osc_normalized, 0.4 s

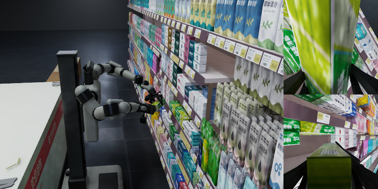R 464 7 654, 54 73 -42, -79 61 3, 56. L 536 96 649, 44 -33 -83, -66 51 -55, 55. Camera 169 -1780 1429, 12 93 -34, 99 -12 0

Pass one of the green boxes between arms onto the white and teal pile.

[0.014, -0.005, 0.004, 0.004, 0.004, -0.002, 1.00, 0.005, 0.002, 0.012, 0.005, -0.006, 0.003, 0.03]
